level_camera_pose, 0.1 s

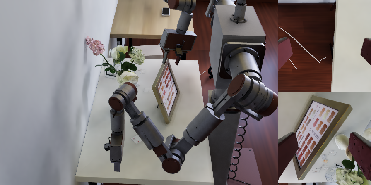R 151 970 1567, -25 97 -5, -92 -25 -30, 62. L -84 1140 1089, -2 100 1, 6 -1 100, 84. Camera 1289, 0 59 81, 100 0 0
R538742642475597495408475470062 L479785522498600501506499600084

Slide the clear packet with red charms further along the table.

R533746652487599499404487474060
